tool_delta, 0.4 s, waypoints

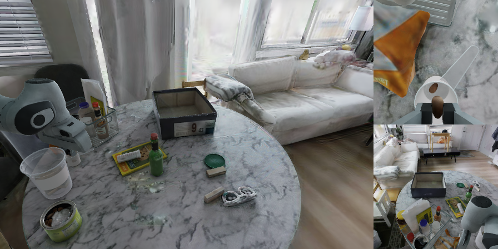R -427 507 545, 0 100 0, 96 0 -29, 10. Camera 568, 2 56 83, 100 -3 0

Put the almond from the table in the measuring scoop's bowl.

R500500500500500500530
